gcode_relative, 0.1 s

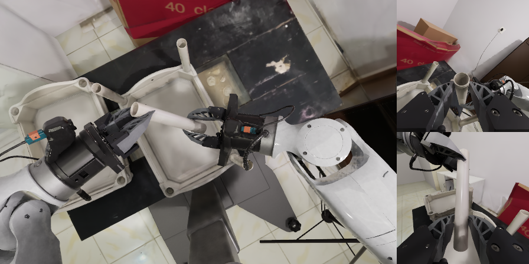R 291 -82 313, 53 76 -37, 82 -57 -1, 28. L 338 -15 400, 27 -92 -27, -68 -38 63, 25. Camera 251 -82 767, 4 -2 -100, -42 -91 0

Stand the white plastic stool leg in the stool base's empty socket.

T1 G91 G1 X-4.3 Y-6.3 Z2.8 A0.0 B0.0 C0.0 S59.6
T2 G91 G1 X-0.2 Y0.0 Z0.4 A0.0 B0.0 C0.0 S0.0
